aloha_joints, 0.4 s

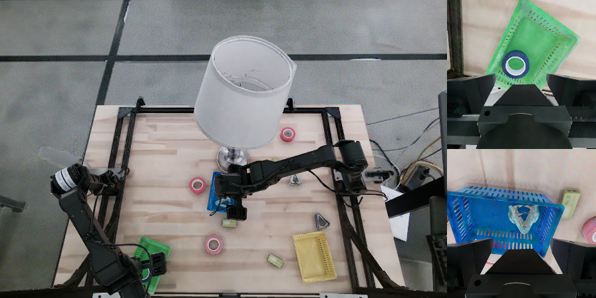R joints 8 115 87 -41 3 8, -51 1 92, 1 37 -93, -100 2 0, 73. L joints -58 107 83 -67 1 20, -291 284 105, 1 1 -100, 20 -98 0, 78. Camera -311 9 1052, 42 1 -91, 1 -100 -1
[-1.010, 1.876, 1.454, -1.173, 0.015, 0.357, 0.98, 0.135, 2.009, 1.514, -0.717, 0.058, 0.143, 0.92]

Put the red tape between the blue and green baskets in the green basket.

[-0.997, 1.863, 1.437, -1.168, 0.016, 0.368, 1.00, 0.135, 2.001, 1.520, -0.730, 0.057, 0.140, 0.92]
